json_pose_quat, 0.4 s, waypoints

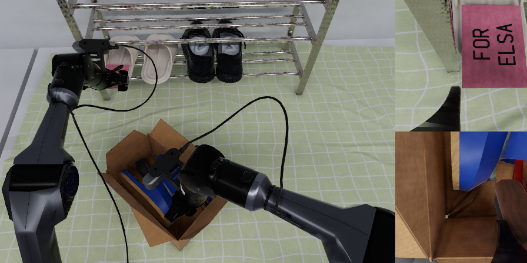R 237 62 132, 10 10 -99, 72 -69 1, 25. L 585 282 140, 54 -5 -84, -8 -100 1, 85. Camera 6 50 777, 54 -2 -84, -3 -100 0
{"right": {"position": [0.237, 0.062, 0.132], "rotation": [0.025, -0.917, -0.393, -0.065], "gripper": 0.025}, "left": {"position": [0.585, 0.282, 0.140], "rotation": [0.016, 0.958, -0.038, 0.283], "gripper": 0.085}}

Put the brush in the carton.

{"right": {"position": [0.237, 0.057, 0.109], "rotation": [0.020, -0.920, -0.389, -0.053], "gripper": 0.000}, "left": {"rotation": [0.015, 0.958, -0.038, 0.284], "gripper": 0.086}}
